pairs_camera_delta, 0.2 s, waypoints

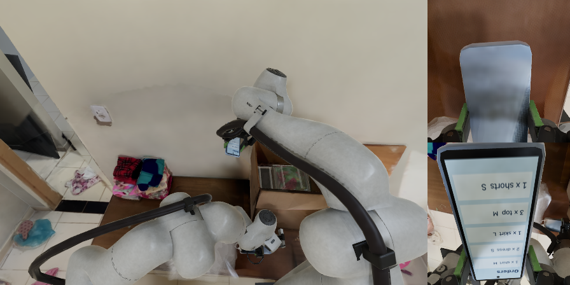R 78 18 909, -33 68 65, 94 22 25, 63. L 214 525 1130, 1 68 74, -1 74 -68, 63. Camera 1273, -3 -68 -73

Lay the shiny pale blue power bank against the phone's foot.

R: position x=+0 y=+0 z=+0 grip=-39 | L: position x=-42 y=-13 z=-4 rotation rx=-0.2 ry=+1.0 rz=-0.2 grip=-40
